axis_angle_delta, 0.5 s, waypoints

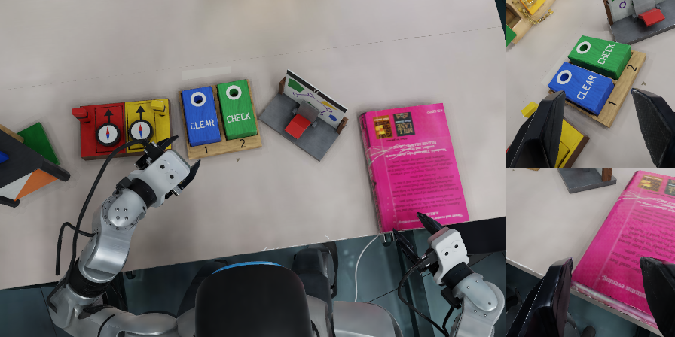R 146 -285 66, 81 40 -42, 45 -89 1, 48. L 300 91 142, 66 -58 -48, -74 -59 -32, 50. Camera 81 0 921, 22 -2 -97, -10 -100 0

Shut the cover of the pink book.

right position: -0.7 -0.2 3.7; rotation: 0.09 -1.00 -0.03 1.3; gripper: 5.0
left position: 0.0 0.0 0.0; gripper: 5.0
